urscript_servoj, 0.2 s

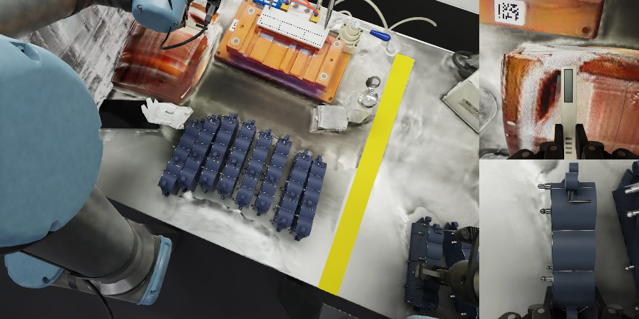R joints -82 -60 -154 -57 91 0, 228 -402 57, 0 0 -100, 16 -99 0, 35. L joints -79 -106 -111 -45 101 95, 571 331 103, 8 18 -98, -99 -10 -10, 14. Camera 153 11 756, 21 8 -97, 38 -93 0
servoj([-1.4225, -1.0555, -2.6808, -0.9973, 1.5872, -0.0077]) # right
rq_move(153) # right
servoj([-1.3754, -1.8522, -1.9322, -0.7918, 1.7603, 1.6617]) # left
rq_move(213) # left

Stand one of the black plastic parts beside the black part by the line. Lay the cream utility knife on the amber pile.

servoj([-1.4223, -1.0551, -2.6812, -0.9982, 1.5871, -0.0075]) # right
rq_move(115) # right
rq_move(97) # left
